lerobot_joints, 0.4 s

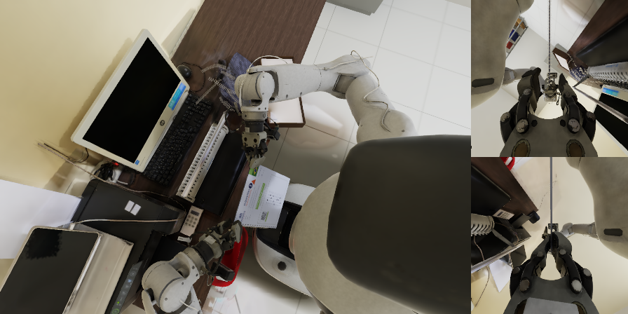R joints -42 -31 48 -109 -148 30 -81, 280 -106 256, -35 81 -47, -80 0 60, 2. L joints 35 -33 -36 -109 152 34 75, 271 85 238, -40 -76 -51, 79 0 -61, 31. Camera 275 53 960, 10 -23 -97, -92 -39 0
{"right_j1.pos": -41.8, "right_j2.pos": -31.0, "right_j3.pos": 48.2, "right_j4.pos": -108.9, "right_j5.pos": -148.1, "right_j6.pos": 30.0, "right_j7.pos": -81.5, "right_grip.pos": 2, "left_j1.pos": 35.3, "left_j2.pos": -33.3, "left_j3.pos": -35.8, "left_j4.pos": -108.7, "left_j5.pos": 152.4, "left_j6.pos": 33.8, "left_j7.pos": 74.8, "left_grip.pos": 26}

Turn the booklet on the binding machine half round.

{"right_j1.pos": -36.9, "right_j2.pos": -28.3, "right_j3.pos": 41.5, "right_j4.pos": -109.0, "right_j5.pos": -147.1, "right_j6.pos": 31.9, "right_j7.pos": -78.0, "right_grip.pos": 0, "left_j1.pos": 32.2, "left_j2.pos": -32.8, "left_j3.pos": -30.9, "left_j4.pos": -109.3, "left_j5.pos": 153.4, "left_j6.pos": 34.0, "left_j7.pos": 71.4, "left_grip.pos": 25}
